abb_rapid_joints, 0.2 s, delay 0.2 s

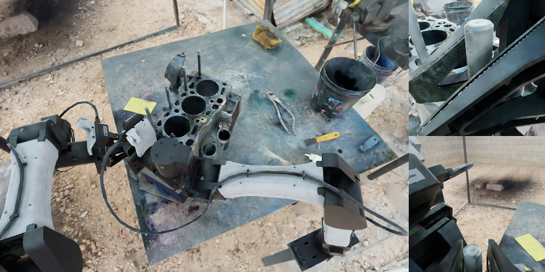R joints 55 112 89 20 25 2, 397 139 307, 87 50 -5, 50 -87 -1, 21. L joints -2 121 115 -90 77 98, 388 131 264, -6 -97 -23, -100 7 -3, 21. Camera 47 69 773, 50 -20 -84, -37 -93 0
T_ROB_R: MoveAbsJ [55.4,112.1,89.4,19.8,25.4,1.8], vmax, fine, tool0;
T_ROB_R: g_MoveTo 21.0;
T_ROB_L: MoveAbsJ [-2.4,120.9,115.4,-90.0,76.8,97.8], vmax, fine, tool0;
T_ROB_L: g_MoveTo 21.4;

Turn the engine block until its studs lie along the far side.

T_ROB_R: MoveAbsJ [56.3,109.6,86.3,20.0,27.1,2.2], vmax, fine, tool0;
T_ROB_R: g_MoveTo 44.9;
T_ROB_L: MoveAbsJ [-2.2,120.5,114.7,-90.2,76.6,96.5], vmax, fine, tool0;
T_ROB_L: g_MoveTo 45.0;
